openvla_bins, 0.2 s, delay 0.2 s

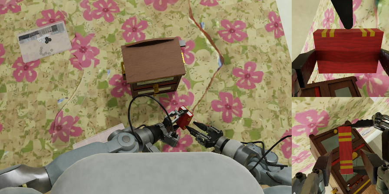R 176 110 1051, -67 -41 61, -74 30 -61, 44. L 147 82 1075, 74 -29 60, -25 72 65, 79. Camera 1200, 0 -26 -97

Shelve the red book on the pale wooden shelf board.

124 125 133 128 128 128 112 128 128 128 128 128 128 97
